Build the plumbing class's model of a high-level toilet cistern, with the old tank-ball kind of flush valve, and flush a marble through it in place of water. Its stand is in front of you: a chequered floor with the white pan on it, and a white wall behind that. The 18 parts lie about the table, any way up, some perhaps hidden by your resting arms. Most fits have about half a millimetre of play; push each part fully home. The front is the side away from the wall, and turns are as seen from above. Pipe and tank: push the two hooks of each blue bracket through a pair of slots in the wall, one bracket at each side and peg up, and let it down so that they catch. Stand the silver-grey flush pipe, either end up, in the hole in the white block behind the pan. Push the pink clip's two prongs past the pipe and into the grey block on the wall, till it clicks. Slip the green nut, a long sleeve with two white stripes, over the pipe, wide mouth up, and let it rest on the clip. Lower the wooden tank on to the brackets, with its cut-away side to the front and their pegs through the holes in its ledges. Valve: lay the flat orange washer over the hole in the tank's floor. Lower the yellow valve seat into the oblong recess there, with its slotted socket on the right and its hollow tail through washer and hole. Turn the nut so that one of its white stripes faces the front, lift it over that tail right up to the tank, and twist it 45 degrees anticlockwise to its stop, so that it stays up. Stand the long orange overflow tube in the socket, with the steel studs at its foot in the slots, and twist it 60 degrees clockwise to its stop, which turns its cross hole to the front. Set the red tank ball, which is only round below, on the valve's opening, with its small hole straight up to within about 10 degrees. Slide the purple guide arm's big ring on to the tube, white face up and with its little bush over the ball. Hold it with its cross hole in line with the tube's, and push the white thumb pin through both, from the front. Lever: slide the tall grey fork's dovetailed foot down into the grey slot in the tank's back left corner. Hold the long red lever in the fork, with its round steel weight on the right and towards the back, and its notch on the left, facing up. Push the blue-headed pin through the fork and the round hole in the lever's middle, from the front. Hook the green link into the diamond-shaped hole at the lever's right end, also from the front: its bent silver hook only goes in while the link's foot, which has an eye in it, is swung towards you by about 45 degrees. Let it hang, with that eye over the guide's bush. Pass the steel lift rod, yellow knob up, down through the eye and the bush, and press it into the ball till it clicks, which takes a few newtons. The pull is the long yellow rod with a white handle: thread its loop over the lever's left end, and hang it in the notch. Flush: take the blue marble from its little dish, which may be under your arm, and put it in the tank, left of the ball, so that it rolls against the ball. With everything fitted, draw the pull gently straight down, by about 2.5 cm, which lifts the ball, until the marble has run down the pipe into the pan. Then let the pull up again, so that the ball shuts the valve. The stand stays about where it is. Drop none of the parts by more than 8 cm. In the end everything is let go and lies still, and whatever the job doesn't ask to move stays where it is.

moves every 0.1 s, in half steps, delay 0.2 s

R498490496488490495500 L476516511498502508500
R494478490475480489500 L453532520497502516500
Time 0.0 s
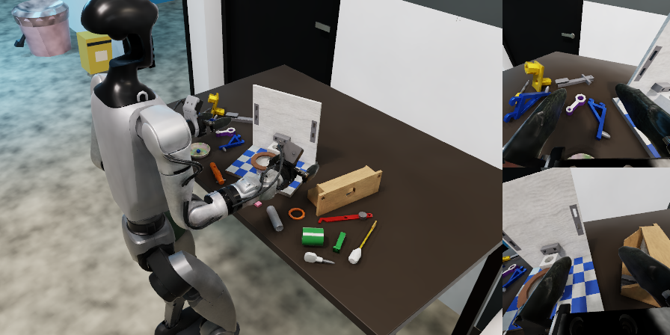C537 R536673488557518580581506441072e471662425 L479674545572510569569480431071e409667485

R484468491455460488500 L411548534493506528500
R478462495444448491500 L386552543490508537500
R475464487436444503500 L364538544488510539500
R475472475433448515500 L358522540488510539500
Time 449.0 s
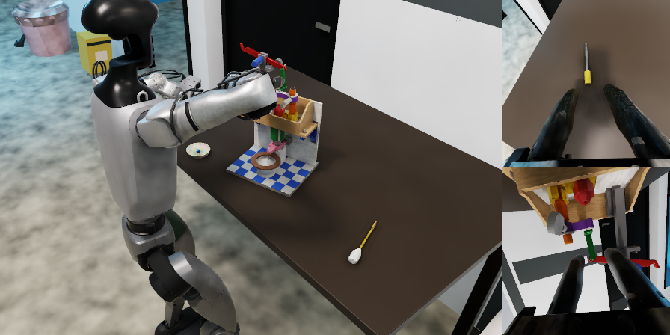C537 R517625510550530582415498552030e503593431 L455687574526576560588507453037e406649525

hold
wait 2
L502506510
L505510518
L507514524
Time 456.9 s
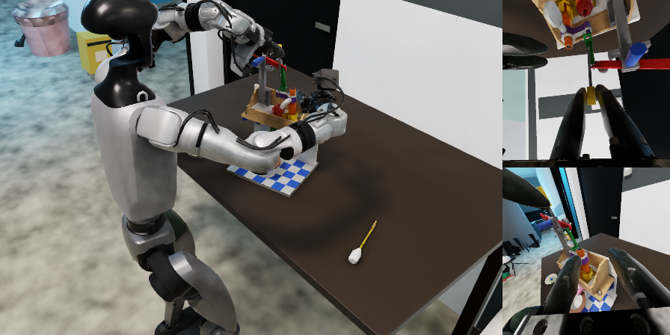C537 R537629500483511598599504517040e507624428 L519609512559558556435492576011e454589509

L500496508498494496490
L500494506498494496490
L502492508498496496490
L502492510500496496490
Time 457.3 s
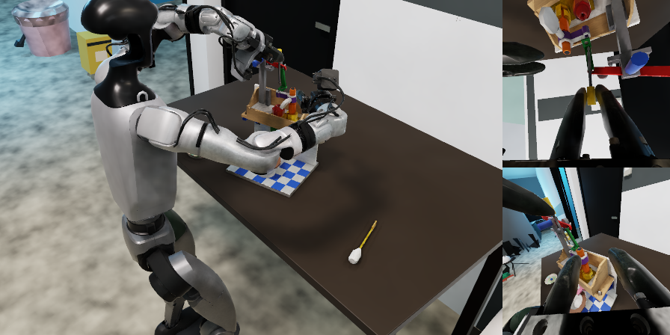C537 R537629500483511598599504517040e507624428 L519612512559558557435492576011e454588509

L502492506
L500494504
L500496502
hold
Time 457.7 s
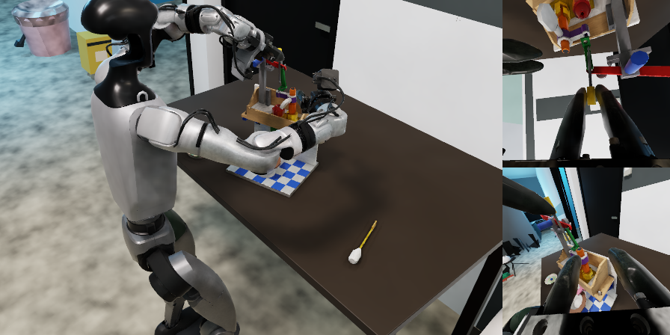C537 R537629500483511598599504517040e507624428 L520612513558558557434493575011e454588509

hold
hold
hold
hold
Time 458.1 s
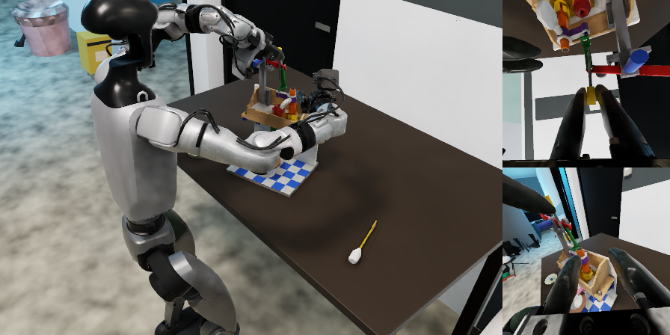C537 R537629500483511598599504517040e507624428 L520611513558557557434493574011e454588509

L500504500498500496490
L500510500498500492490
L500512502498500494490
L502514502500500492490
L500516502500500492490e492496506
L500514502500500492490e492494502
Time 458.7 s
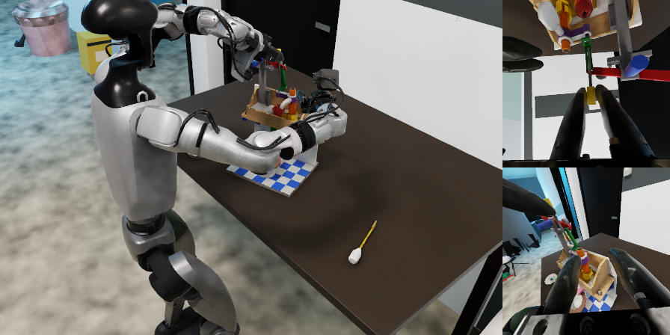C537 R537629500483511598599504517040e507624428 L519612514560556557433497574011e453588511

L500516502
L502518500
L502512500
L502510500
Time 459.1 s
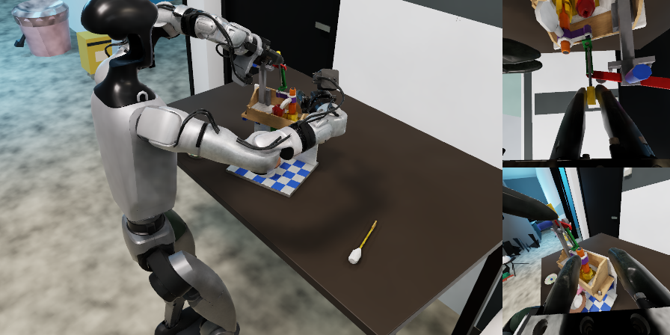C537 R537629500483511598599504517040e507624428 L519614514563553557433499574011e452588512

L502506500
L502506500
L502506500
L500506500
hold
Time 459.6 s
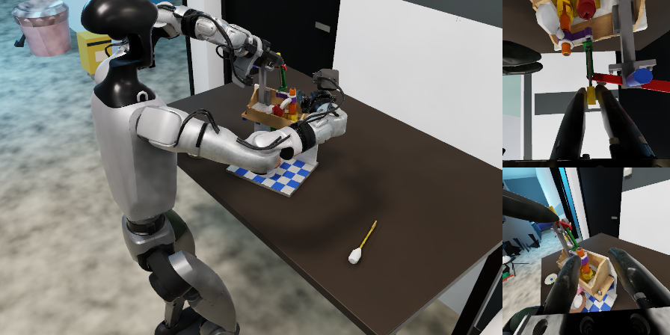C537 R537629500483511598599504517040e507624428 L519615514563553557433500574011e452588512

hold
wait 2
L500500502494500504490
L500498504490500506490
L500500504486500509490
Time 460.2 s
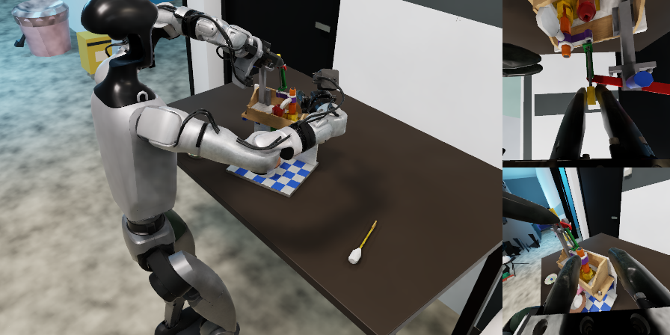C537 R537629500483511598599504517040e507624428 L519616514562554557433499574011e452588512

L500500502484500509490
L498500504484500509490
L498500502484502509490
L498500502484502509490
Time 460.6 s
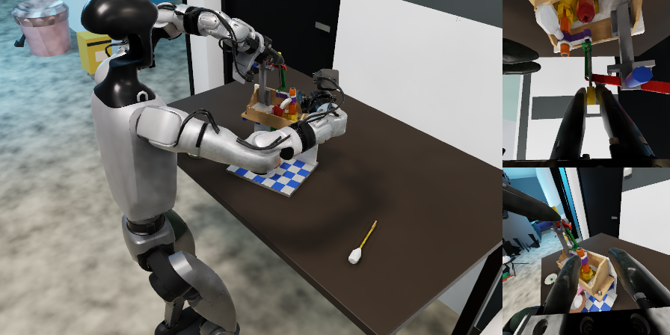C537 R537629500483511598599504517040e507624428 L520615516560560553432502574011e452588512

L498500504484500509490
L500500502490500506490
L500502498494502504490
hold
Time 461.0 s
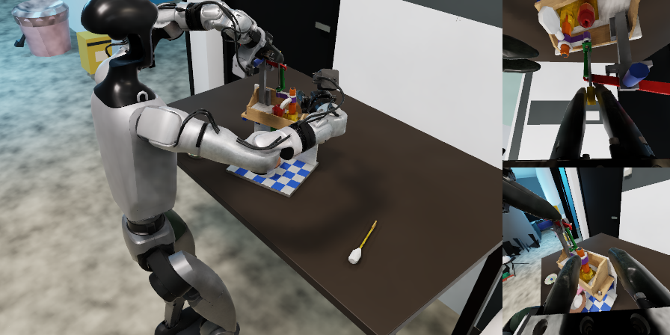C537 R537629500483511598599504517040e507624428 L519615517557567548432505573011e452589512

L498502496
hold
hold
hold
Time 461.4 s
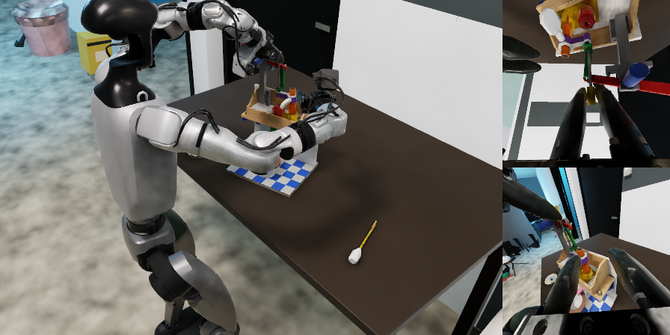C537 R537629500483511598599504517040e507624428 L520615516556568547433505574011e453589512

hold
hold
hold
hold
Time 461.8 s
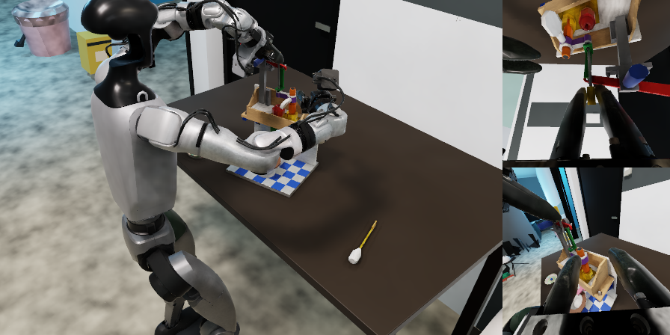C537 R537629500483511598599504517040e507624428 L519615516556568547433505574011e453589512

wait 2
L500500498
L500504498
L500508498
L502512500
L502514502
L502514502
L502512504
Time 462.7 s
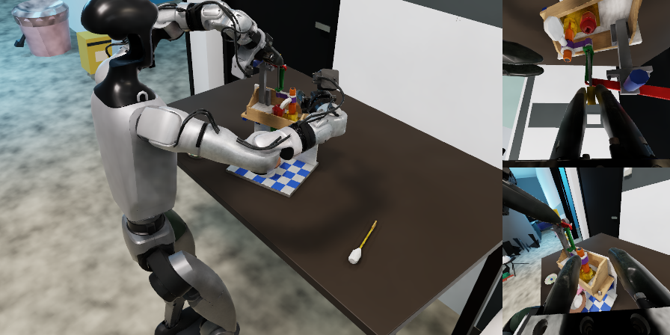C537 R537629500483511598599504517040e507624428 L519617515556569546433505574011e453589512

L502514504
L502516506
L502516506
L502516504
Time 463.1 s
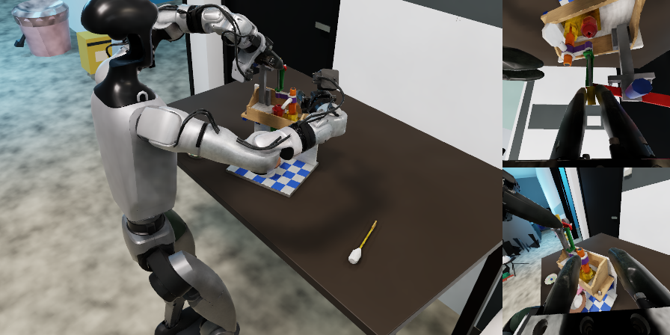C537 R537629500483511598599504517040e507624428 L519619515556569545433505574011e453590513

L502516504e500498498
L502514504e502498496
L502516502
L502516500
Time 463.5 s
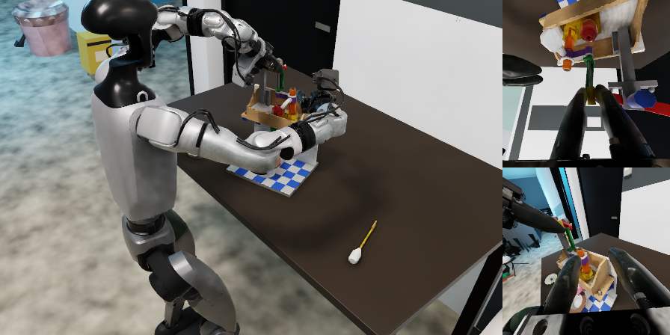C537 R537629500483511598599504517040e507624428 L519622515556569546433505574011e453590513

L502514500
L502516500
L502518502
L504516502
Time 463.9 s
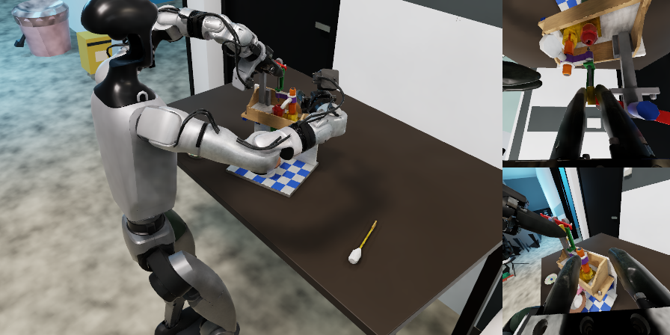C537 R537629500483511598599504517040e507624428 L519624515556569546433505574011e453591513

L504516504
L504516504
L502516500
L504514502502500500490
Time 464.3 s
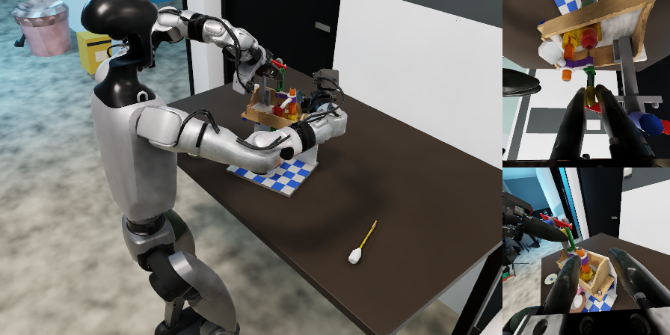C537 R537629500483511598599504517040e507624428 L520627515556569546433506574011e453591514

L504516500
L504514502
L504514500
L504518500
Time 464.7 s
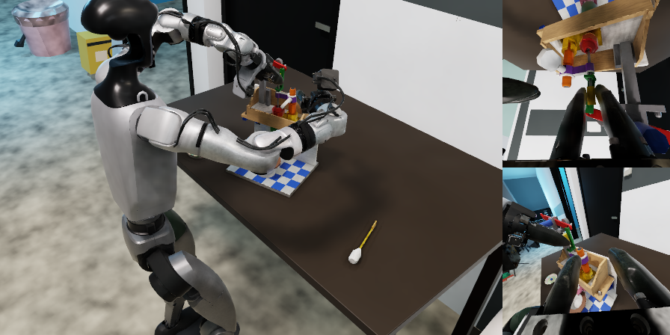C537 R537629500483511598599504517040e507624428 L520629515555570546433505574011e454592514

L504518498
L502514498
L502514498
L502514496
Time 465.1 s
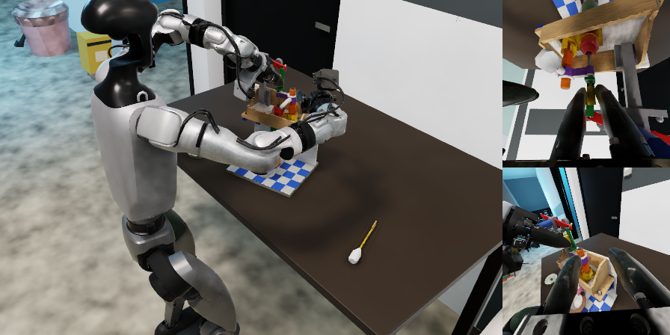C537 R537629500483511598599504517040e507624428 L520630515556569547432506573011e454593515

L500500500500500500490
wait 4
L500504500
L500508500
L500510500
L502512498
L502514500
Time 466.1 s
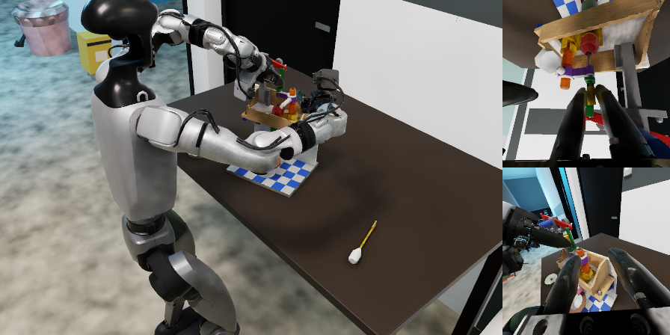C537 R537629500483511598599504517040e507624428 L520630516556568547432506573011e454593515

L502514498
L502514498
L500514498
L500514498
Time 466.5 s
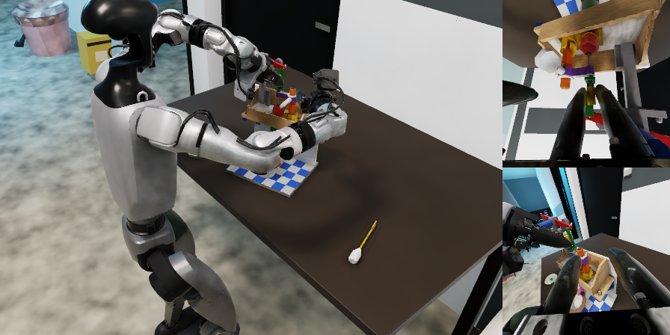C537 R537629500483511598599504517040e507624428 L520630516556568547432506573011e454593515

L500500500500500500490
hold
hold
hold
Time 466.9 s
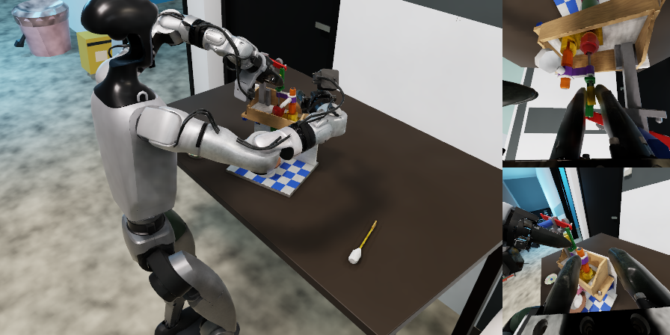C537 R537629500483511598599504517040e507624428 L520630516557568547432506573011e454593515

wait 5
L500504500
L500506500
L500510500
L500512500
L500512500
L500512498
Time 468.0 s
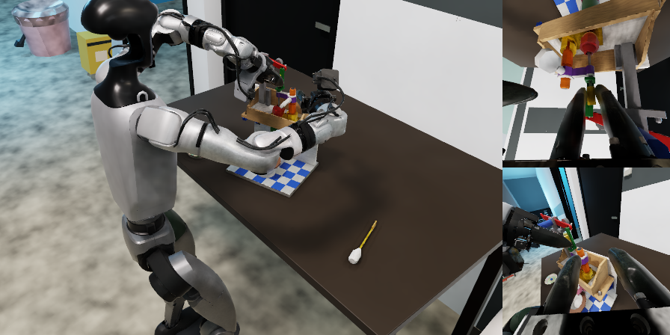C537 R537629500483511598599504517040e507624428 L520630516557567548431507572011e454593515

L500512498
L500514498
L500514498
L500500500500500500490
